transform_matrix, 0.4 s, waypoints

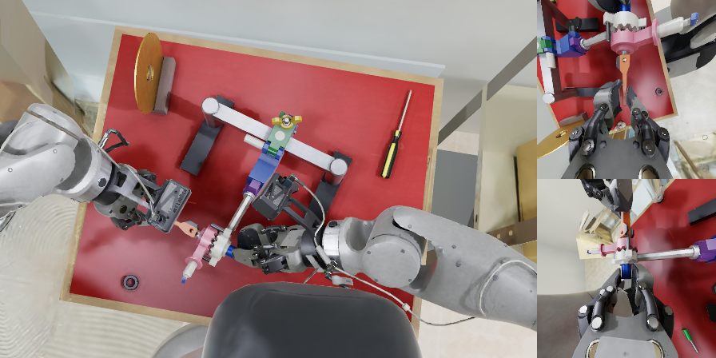R 246 79 172, -12 89 -44, 69 -25 -68, 18. L 283 207 173, -17 -55 -82, -94 34 -3, 7. Camera 179 26 1255, 16 2 -99, 13 -99 0
right matrix: 0.719 0.686 -0.115 0.246 0.378 -0.247 0.892 0.079 0.583 -0.685 -0.437 0.172; gripper: 0.018
left matrix: -0.289 -0.942 -0.171 0.283 -0.768 0.335 -0.546 0.207 0.572 -0.026 -0.820 0.173; gripper: 0.007

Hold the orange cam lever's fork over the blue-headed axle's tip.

right matrix: 0.719 0.685 -0.115 0.246 0.379 -0.248 0.892 0.078 0.582 -0.685 -0.438 0.172; gripper: 0.000
left matrix: -0.290 -0.941 -0.172 0.279 -0.768 0.337 -0.544 0.200 0.570 -0.026 -0.821 0.173; gripper: 0.000
